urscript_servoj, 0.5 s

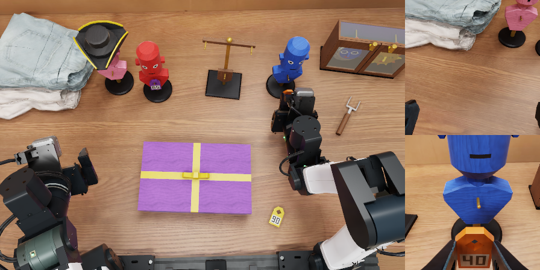R joints 12 102 24 60 12 5, 410 -200 96, 95 -2 -31, -3 -100 -2, 27. L joints 25 34 33 -34 11 8, 233 321 201, 80 16 -58, 20 -98 1, 91. Camera 34 33 899, 33 -1 -94, -2 -100 0
servoj([0.2083, 1.7869, 0.4227, 1.0396, 0.2137, 0.0952]) # right
rq_move(179) # right
servoj([0.4442, 0.5974, 0.5700, -0.6020, 0.1973, 0.1352]) # left
rq_move(0) # left

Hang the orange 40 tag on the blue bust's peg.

servoj([0.1713, 1.8562, 0.4921, 1.0452, 0.1653, 0.0591]) # right
rq_move(194) # right
